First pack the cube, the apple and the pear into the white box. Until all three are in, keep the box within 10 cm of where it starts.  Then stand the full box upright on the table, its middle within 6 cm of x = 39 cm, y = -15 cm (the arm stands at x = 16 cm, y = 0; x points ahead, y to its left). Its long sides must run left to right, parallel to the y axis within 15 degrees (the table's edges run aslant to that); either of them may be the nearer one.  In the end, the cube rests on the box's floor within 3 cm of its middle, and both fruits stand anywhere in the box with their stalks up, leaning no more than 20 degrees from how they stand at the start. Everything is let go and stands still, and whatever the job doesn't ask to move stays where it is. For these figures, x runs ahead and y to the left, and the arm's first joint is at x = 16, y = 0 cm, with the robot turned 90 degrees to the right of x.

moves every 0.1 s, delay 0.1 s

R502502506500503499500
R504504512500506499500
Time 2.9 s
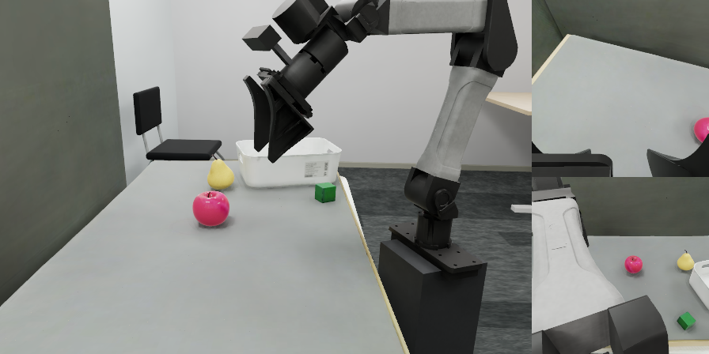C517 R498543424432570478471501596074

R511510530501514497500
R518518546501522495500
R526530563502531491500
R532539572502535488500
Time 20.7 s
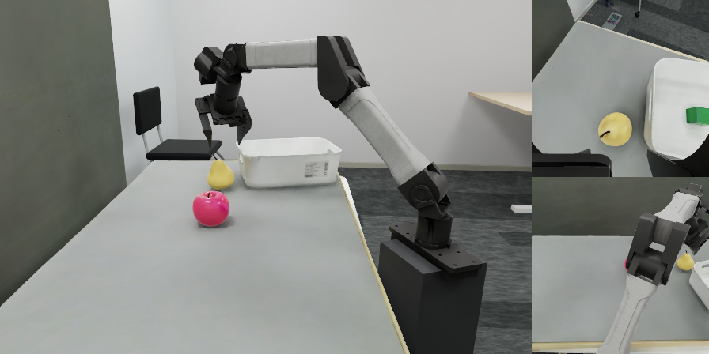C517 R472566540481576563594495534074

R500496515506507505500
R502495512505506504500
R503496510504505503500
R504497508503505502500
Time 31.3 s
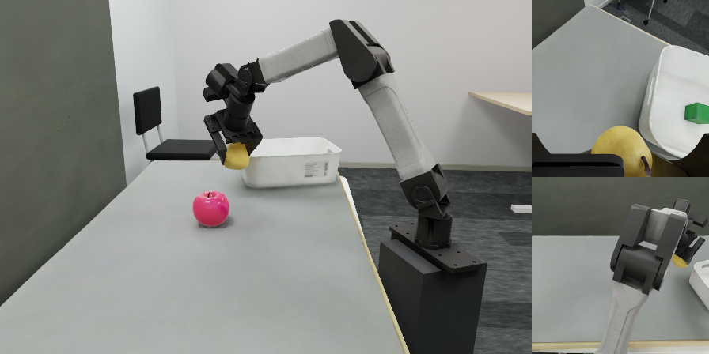C517 R481576532475574563585486551066

R489508475508468509490
R483508487508477510490
R482510495507484510490
R481505500506490510490
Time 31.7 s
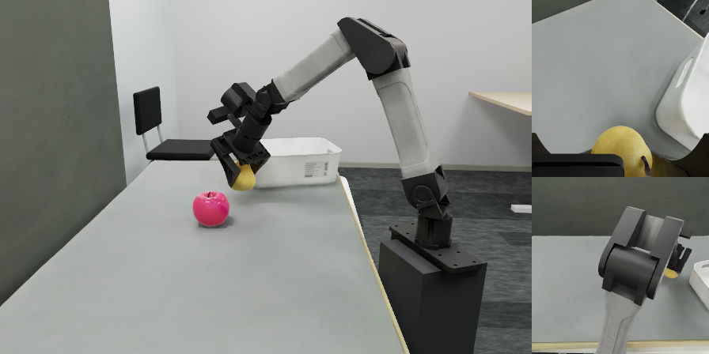C517 R484586524461574555569485570066

R483506501505492509490
R488511499503494507490
R492517497502494504490
R495517496501495502490
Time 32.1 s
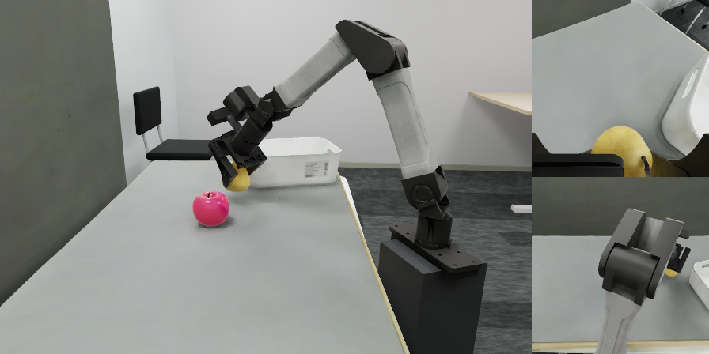C517 R480587525454569557568486572066

R496513495500495502490
R496508495500495502490
R496505495500495502490
R497505495500495502490
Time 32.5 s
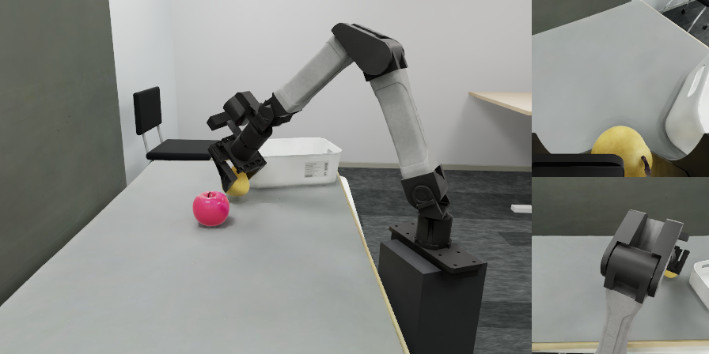C517 R480589525454568557568486572066

R497506495500495501490
R498505495500496501490
R498502497
R498501499
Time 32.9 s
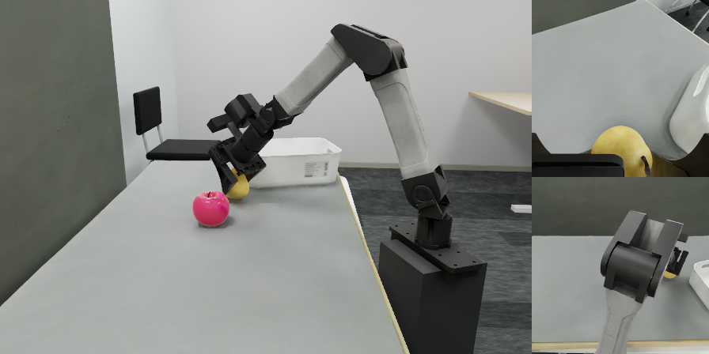C517 R480590524452568555566487574066

hold
hold
hold
hold
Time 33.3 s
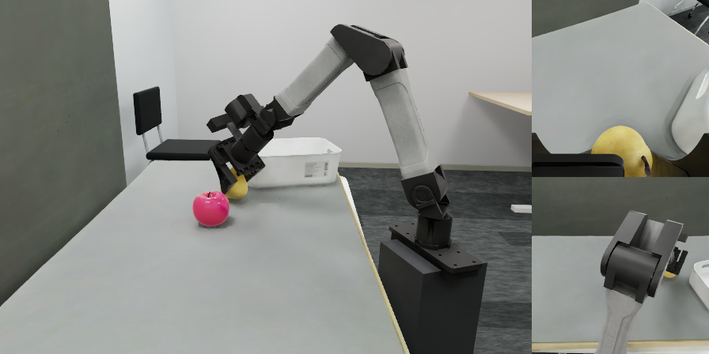C517 R479590524450567555565487575065

hold
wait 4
R501501500500500499514
R501501499500500499510
R501500499500500499508
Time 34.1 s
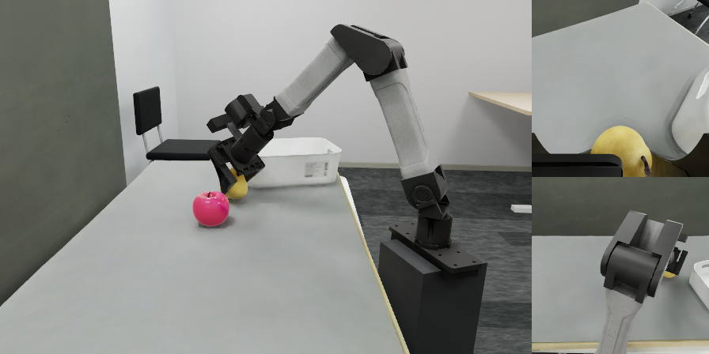C517 R479590524450567555565487575071

hold
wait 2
R502494500
R501487500
R501472500
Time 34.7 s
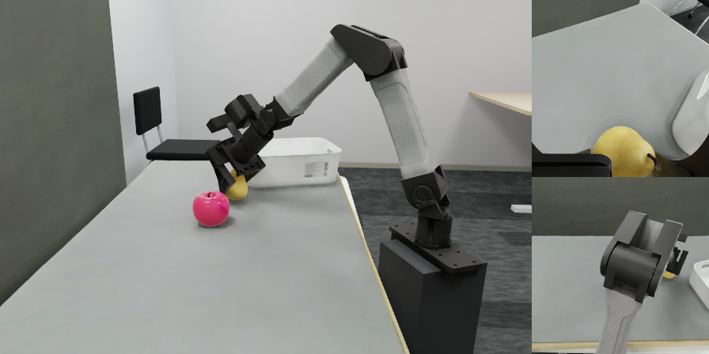C517 R479590524450567554565487575074

R501456500
R498437501500502501500
R497423502500504503500
R498427500497515502500
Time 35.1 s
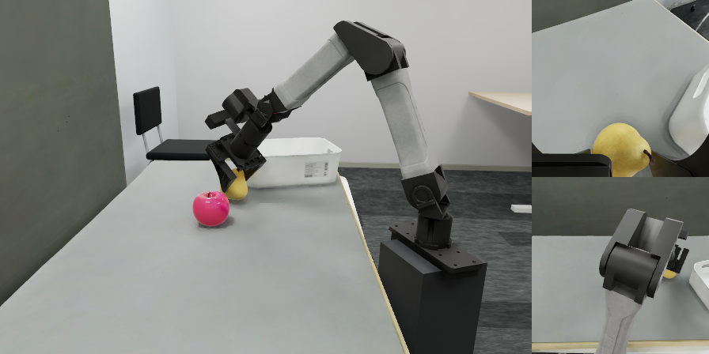C517 R479585523453571553564486576074

R504442496492525499500
R511461491486533496500
R517480489482537494500
R522498488478540492500
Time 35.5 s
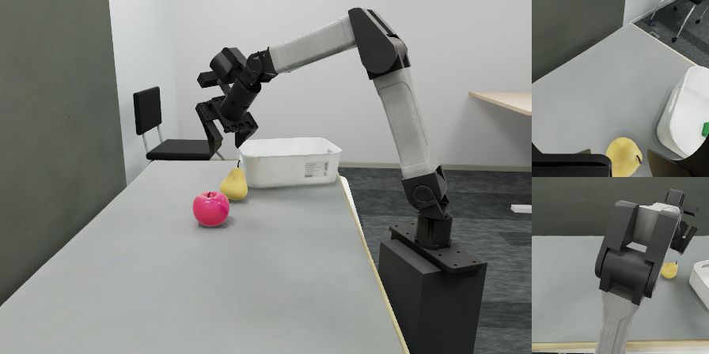C517 R474564524458570558577493563074

R527506487476541491500
R527503485477542494500
R526495485479542498500
R524491487482538500500
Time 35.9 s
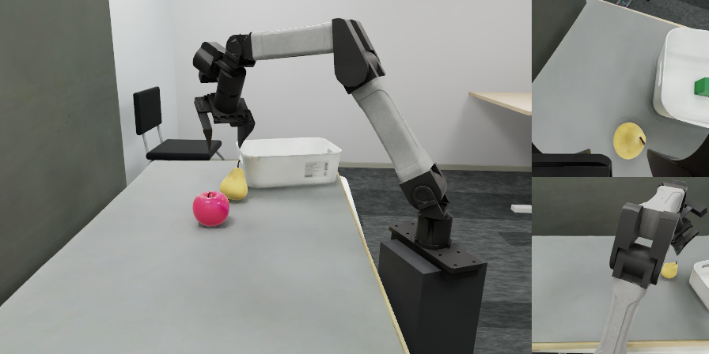C517 R475563521480583553594501533074

R522491489485535501500
R520500493488527500500
R518508498489522500500
R516515504491515499500
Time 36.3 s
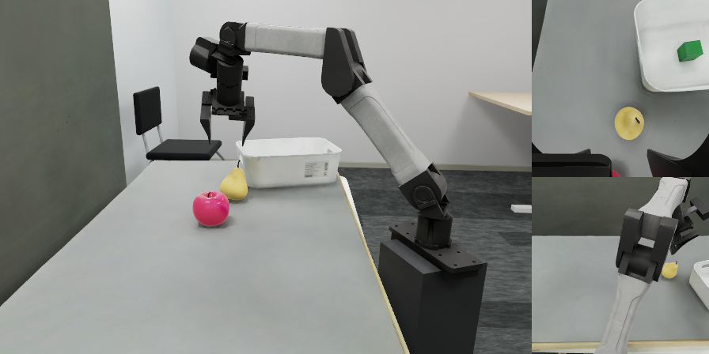C517 R477561518492588546600506506074

R511517509493511500500
R508513508496507501500
R505509505496505500500
R501504503498504502500
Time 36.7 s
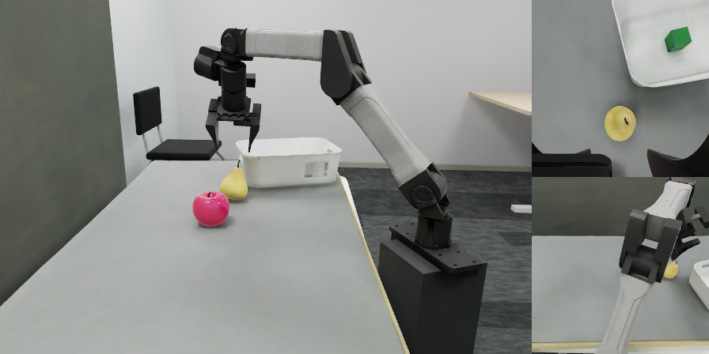C517 R481566519499591542600503497074

R498497505499504504500
R498496505499504504500
R498496505499503504500
R499496505500503503500
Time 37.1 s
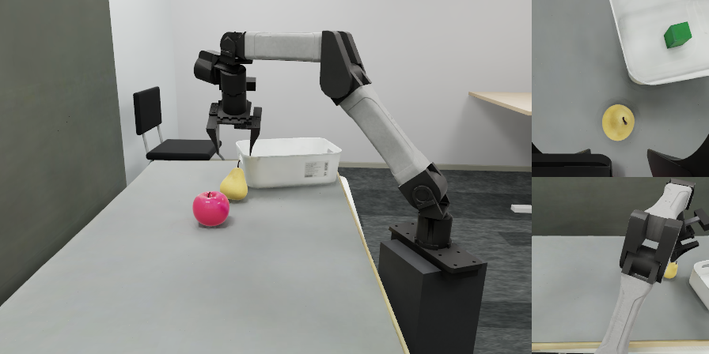C517 R481567519499591541600502496074

R499496505500502503500
R498496503
R497496502
R497496501
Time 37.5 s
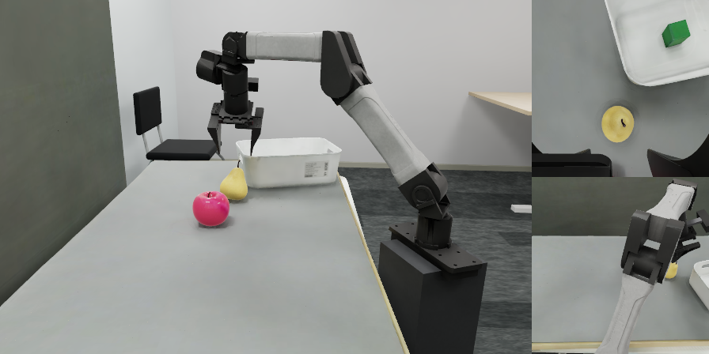C517 R482567519499592540600504494074

R497496501
R498498501
R498498501
hold
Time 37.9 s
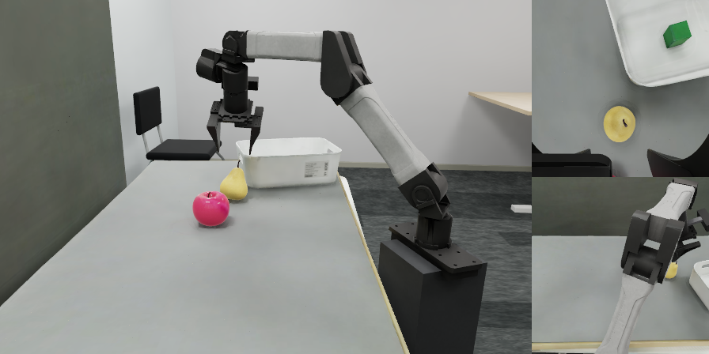C517 R481566520498592540600505494074

hold
hold
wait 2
R500505502501501500500
R500509504501502500500
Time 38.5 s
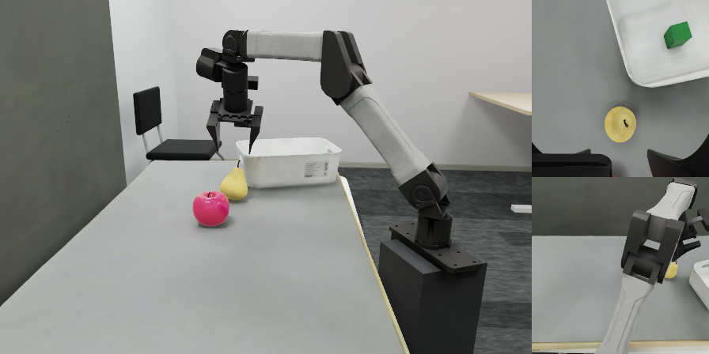C517 R481566520497591541600506494074

R501521509500505500500
R503534512499508499500
R505544513499509499500
R504549512499508499500
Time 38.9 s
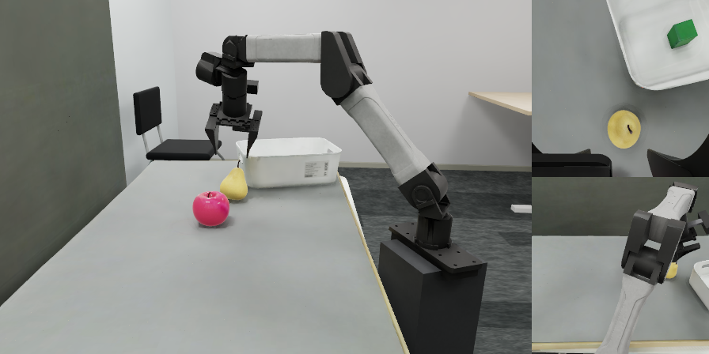C517 R480570522497591541599508491074

R502543508500505499500
R499532505500503499500
R499521504
R501516502
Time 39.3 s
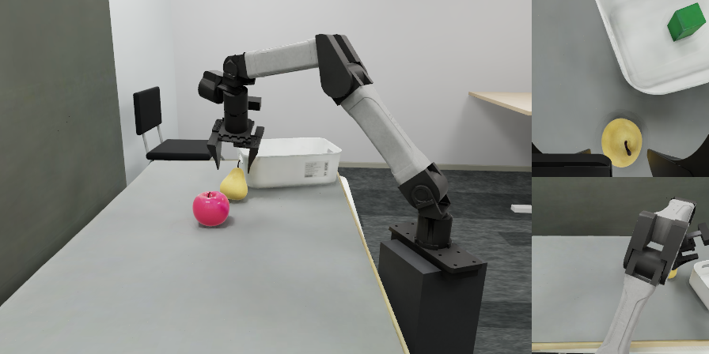C517 R480579524498591541599509486074

R505516500499502497500
R507516499499501496500
R508517498499501496500
R508517498498501495500
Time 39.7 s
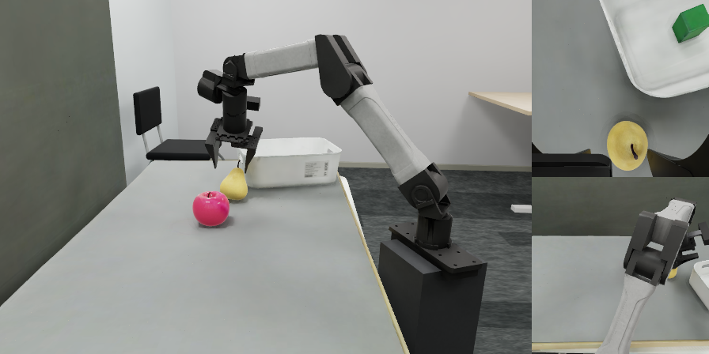C517 R478579525496591542598511486074

R508514498499501495500
R505507499500501497500
R505502500
R504500500
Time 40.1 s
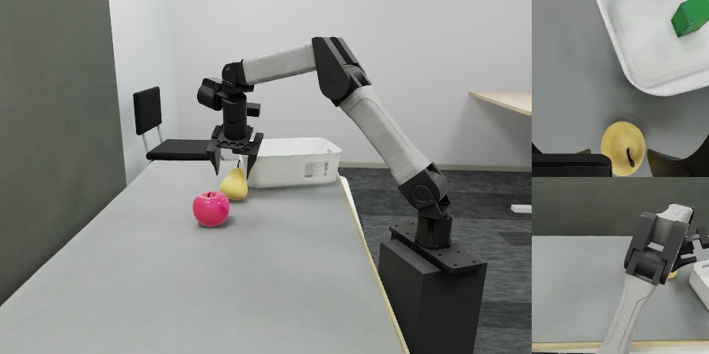C517 R480583525499591541599508485074

R502498500
R502498500
R501498500
R501498499
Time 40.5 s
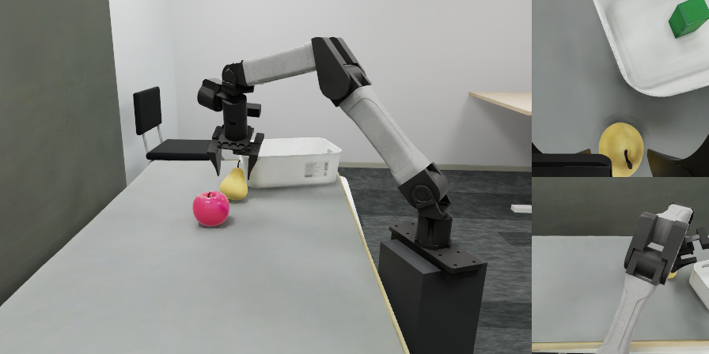C517 R480583525500591541599507485074

R501499499
R501498499
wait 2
R501498499
hold
R500503499
R499507499
R498514500
R495518501
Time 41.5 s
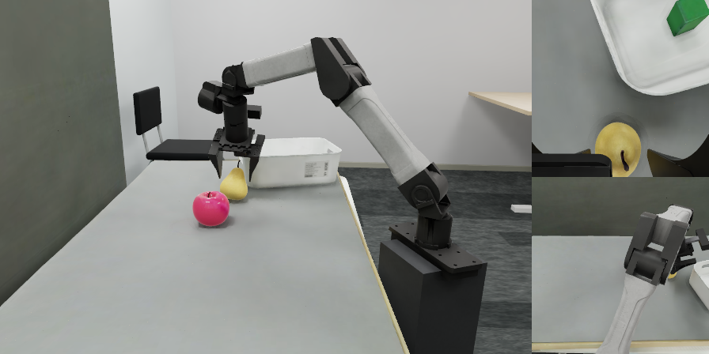C517 R482585524502592540599505485074

R492518503501500503500
R490516505502500504500
R489510505502500504500
R489507505502500504500
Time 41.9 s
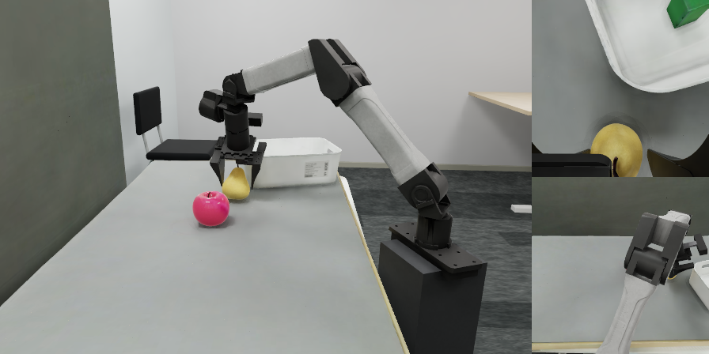C517 R482590523503592540599504485074

R490504505502500503500
R491504504501500503500
R491505503
R491505503
